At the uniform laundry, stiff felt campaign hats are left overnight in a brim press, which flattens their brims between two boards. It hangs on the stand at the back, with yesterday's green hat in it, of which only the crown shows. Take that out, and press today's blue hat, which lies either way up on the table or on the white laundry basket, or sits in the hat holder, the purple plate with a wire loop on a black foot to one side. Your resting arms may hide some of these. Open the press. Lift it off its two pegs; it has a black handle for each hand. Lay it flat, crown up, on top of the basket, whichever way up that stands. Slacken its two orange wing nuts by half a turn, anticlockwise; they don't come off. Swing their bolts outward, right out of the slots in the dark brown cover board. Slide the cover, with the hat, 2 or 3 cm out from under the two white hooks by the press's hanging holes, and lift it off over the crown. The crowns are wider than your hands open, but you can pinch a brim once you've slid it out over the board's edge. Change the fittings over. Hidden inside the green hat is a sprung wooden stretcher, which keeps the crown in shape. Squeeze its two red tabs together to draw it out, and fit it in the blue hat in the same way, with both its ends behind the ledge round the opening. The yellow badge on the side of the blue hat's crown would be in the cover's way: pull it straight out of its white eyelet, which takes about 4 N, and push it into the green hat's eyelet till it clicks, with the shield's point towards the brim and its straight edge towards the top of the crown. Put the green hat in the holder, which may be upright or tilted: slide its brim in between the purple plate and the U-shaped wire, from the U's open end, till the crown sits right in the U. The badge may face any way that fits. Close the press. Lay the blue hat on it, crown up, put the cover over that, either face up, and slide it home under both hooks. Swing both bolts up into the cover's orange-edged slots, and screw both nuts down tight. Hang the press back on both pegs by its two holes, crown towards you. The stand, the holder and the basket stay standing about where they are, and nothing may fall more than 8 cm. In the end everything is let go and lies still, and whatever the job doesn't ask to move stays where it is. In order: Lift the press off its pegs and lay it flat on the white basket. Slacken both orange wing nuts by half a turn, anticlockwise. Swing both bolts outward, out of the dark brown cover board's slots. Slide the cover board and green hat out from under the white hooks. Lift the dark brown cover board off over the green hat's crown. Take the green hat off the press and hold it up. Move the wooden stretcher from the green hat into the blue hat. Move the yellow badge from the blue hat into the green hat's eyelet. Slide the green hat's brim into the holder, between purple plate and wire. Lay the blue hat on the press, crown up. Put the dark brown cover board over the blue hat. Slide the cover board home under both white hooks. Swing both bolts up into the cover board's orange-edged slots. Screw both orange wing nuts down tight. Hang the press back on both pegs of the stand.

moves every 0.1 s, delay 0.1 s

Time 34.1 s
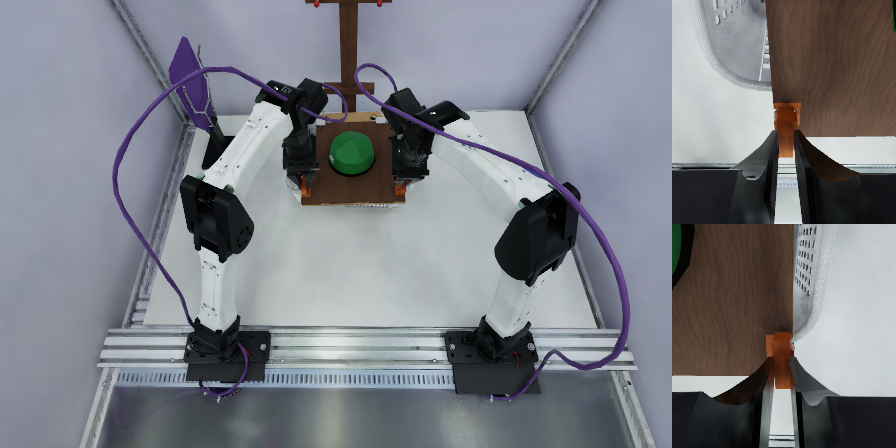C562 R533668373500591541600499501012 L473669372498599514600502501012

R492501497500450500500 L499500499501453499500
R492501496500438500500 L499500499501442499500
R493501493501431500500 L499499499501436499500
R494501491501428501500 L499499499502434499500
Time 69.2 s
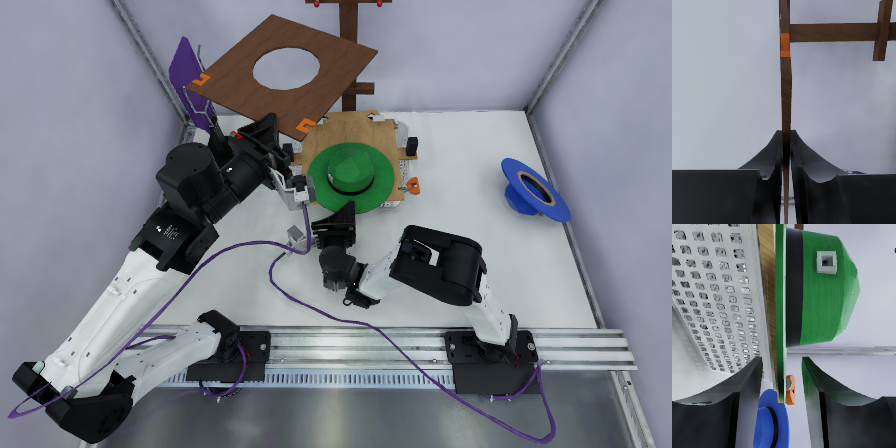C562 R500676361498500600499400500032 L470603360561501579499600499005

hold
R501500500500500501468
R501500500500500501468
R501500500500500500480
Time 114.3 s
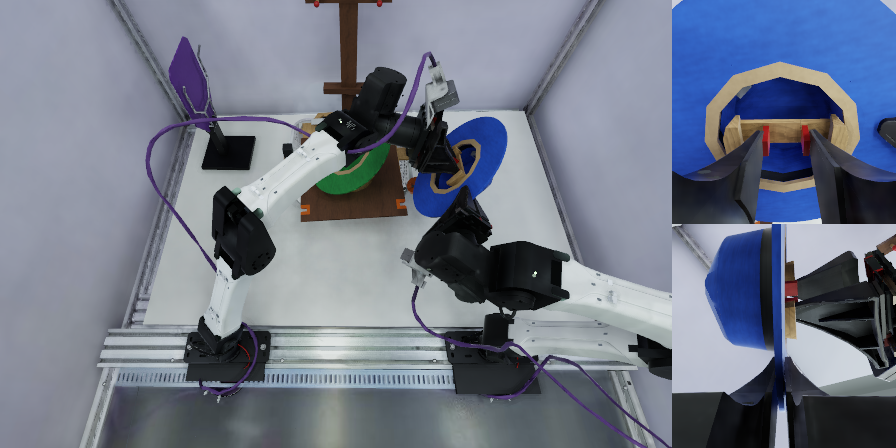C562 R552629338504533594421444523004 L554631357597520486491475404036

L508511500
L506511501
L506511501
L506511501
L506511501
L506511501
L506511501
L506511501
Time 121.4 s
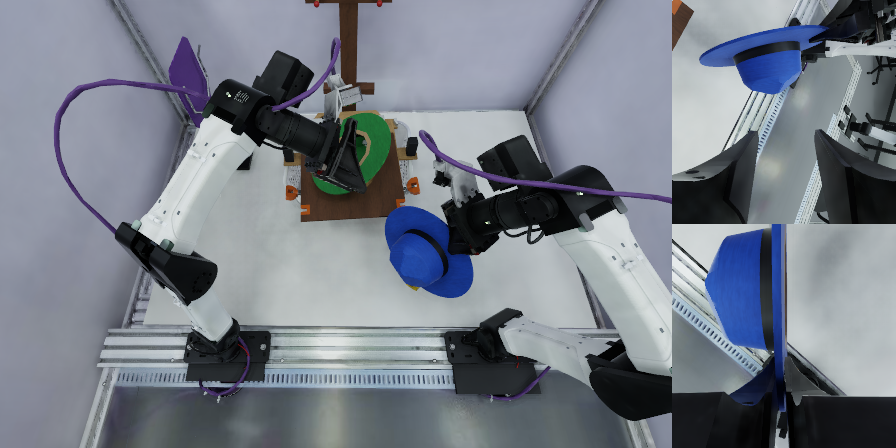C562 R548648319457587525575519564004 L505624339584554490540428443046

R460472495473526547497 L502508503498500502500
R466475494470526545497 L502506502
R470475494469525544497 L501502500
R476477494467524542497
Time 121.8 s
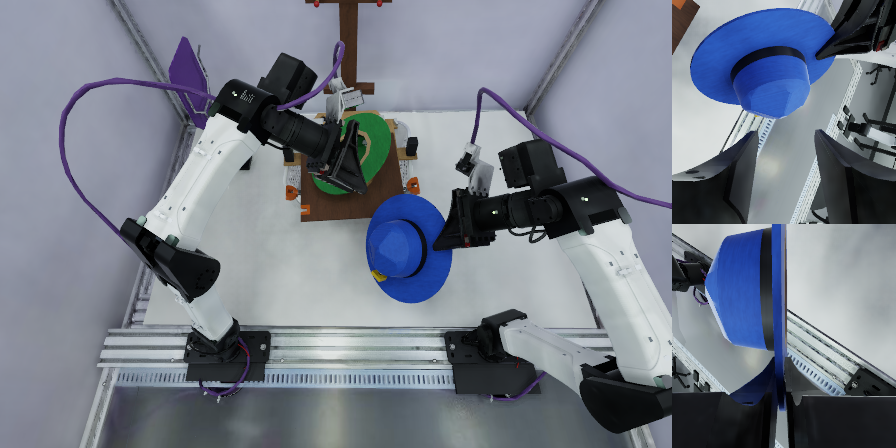C562 R540645320434571525575561524004 L505626340582556490542428446046

R481478495465524541497
R486479496463523539497
R489481497462522538497
R494479498461521537497
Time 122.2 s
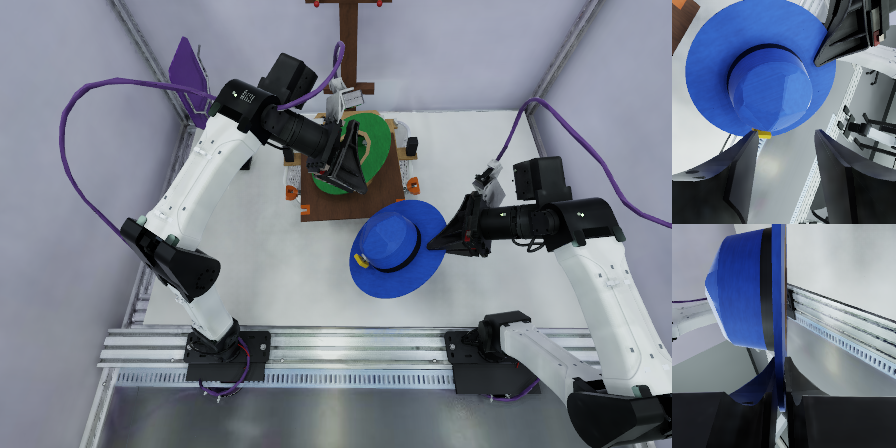C562 R538646320424559527554581478004 L505626340582556490542428446046

R498479500461520536497
R503475503462520536497
R506474504462519536497
R508473504467516534497 L500498499
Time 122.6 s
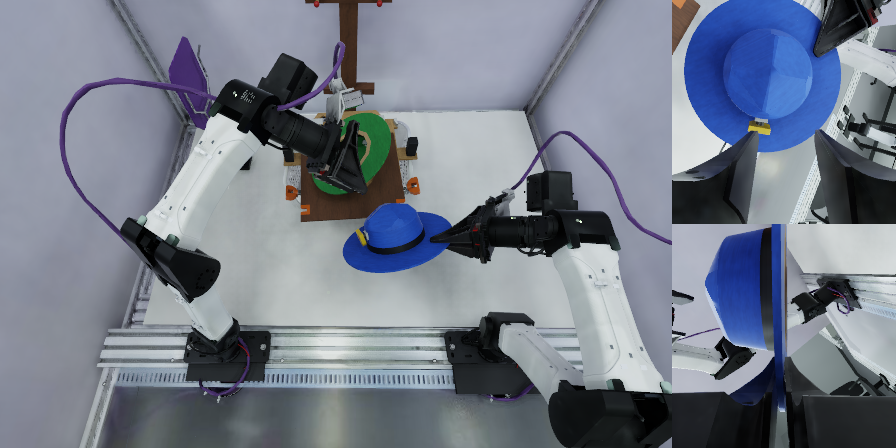C562 R541646323419549531522576439004 L505626340582556490542427446046

R508474504471514532497 L500498499
R505476503478509527497 L500498500
R503479502484506523497 L500498500
R499480499491502519497 L500498500
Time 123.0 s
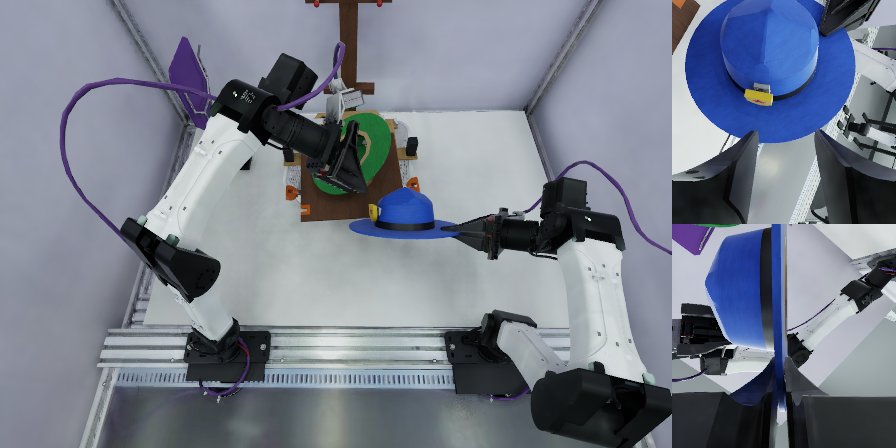C562 R545644326417543536497560420004 L505626340582556490542427446046

R497481497495500516497 L500498499
R495481496497499515497 L500498500
R495482495498498514497
R495482496498498514497
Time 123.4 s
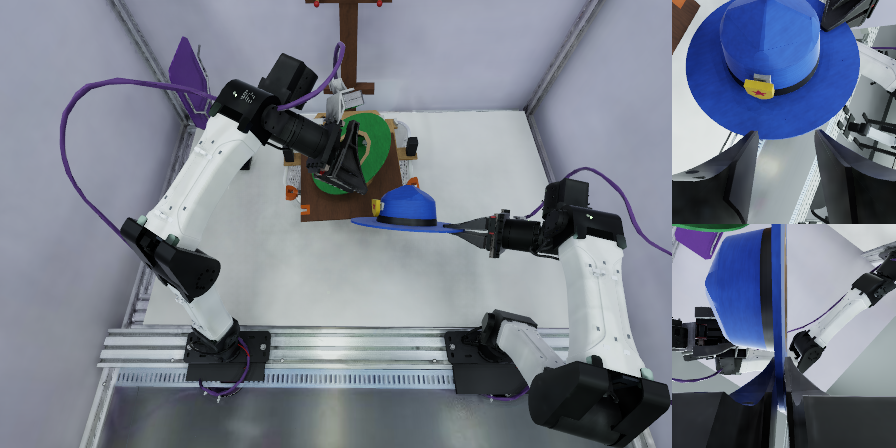C562 R546643327417541536492556418004 L505626340582556490542427446046

R495483496498498513497
R496484496499498512497
R496486497499499511497
R497488497500499509497
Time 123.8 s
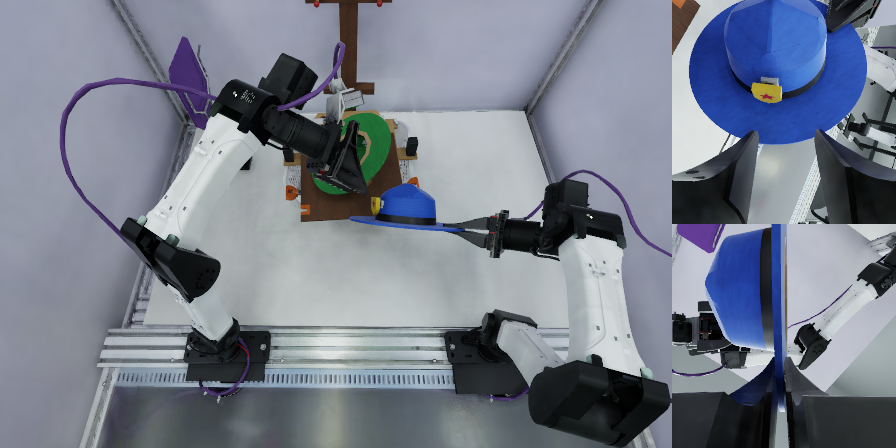C562 R545641326414538535489554417004 L505626340582556490542427446046

R498491498501499506497
R498492499502499503497
R499495499
R500497500
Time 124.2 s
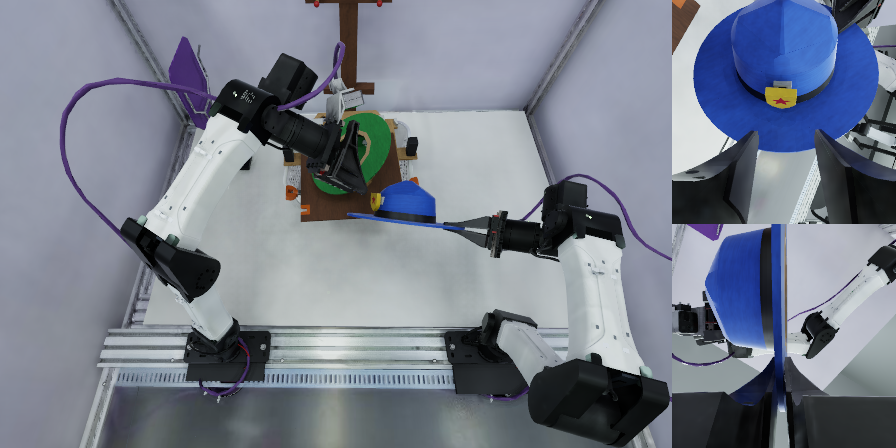C562 R545639326412532535486552416004 L505626340582556490542427446046

R500499500
hold
hold
hold
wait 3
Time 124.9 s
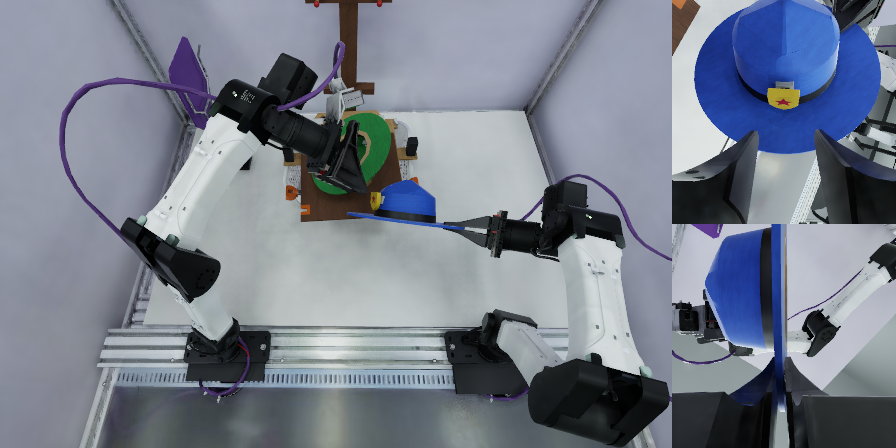C562 R545639326412532535486552416004 L505626340582556490542428445046

hold
hold
L508504501500501498500
L517508502500502496500
L520513501500502496500
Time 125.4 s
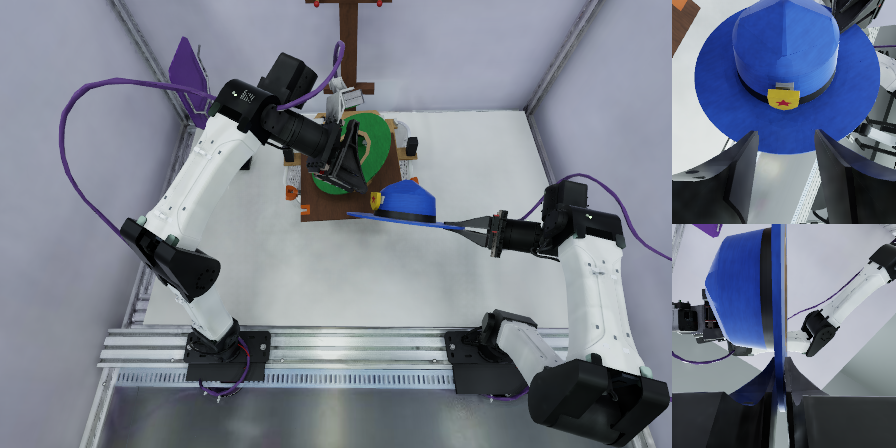C562 R545639326412532535486553416004 L506626341583555490541428444046

L522518498497501497500
L519516497497500499500
L516511497
L514508497498499499500
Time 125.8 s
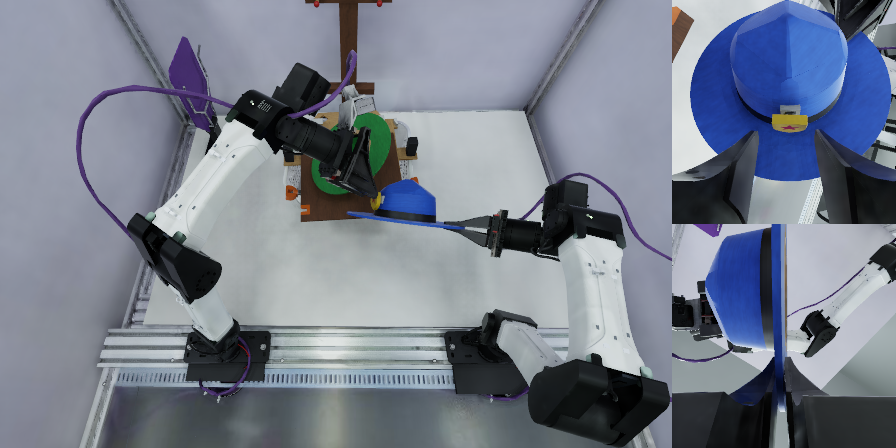C562 R545638326412532535486553416004 L511630340584553488538427443046

L512511496
L508510497497498501500
L505508498497498502500
L502505499498498502500
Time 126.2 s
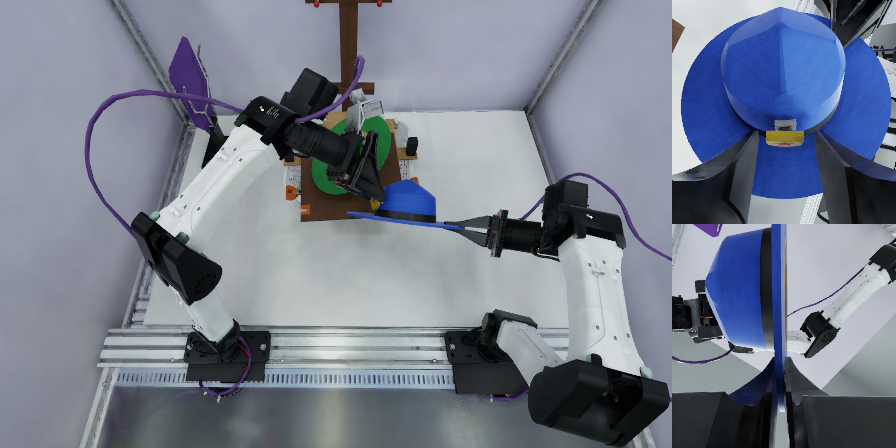C562 R545638326412532535486553417004 L514632339584552487537426443046

L501505500498498502500
L501505500498498502500
L501505500498498502500
L501505500
L501505500
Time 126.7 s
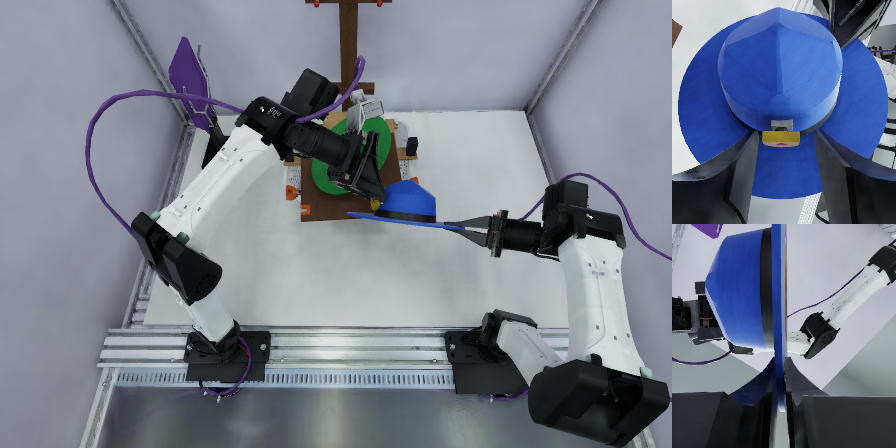C562 R545639326412532535486553416004 L515632339584552487537426444046

L500505501
L500505501
L500502501
hold
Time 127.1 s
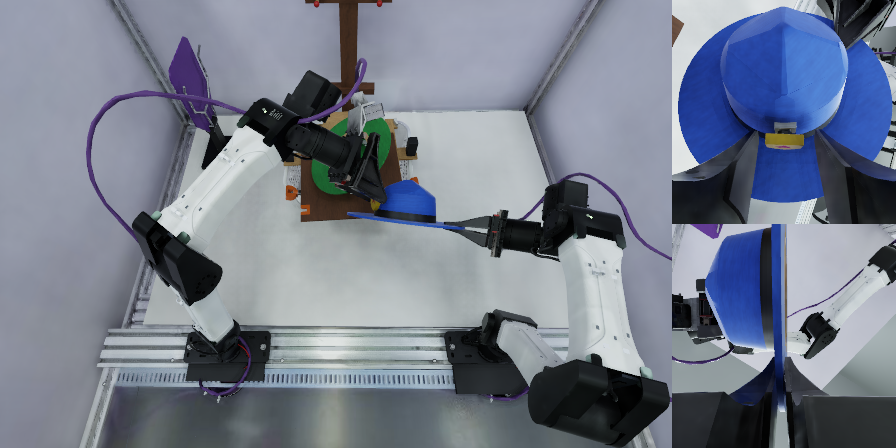C562 R545639326412532535486553416004 L515633339584553487539426446046

hold
L500499500501500499460
L500499500501500499460
L500499500500500500466
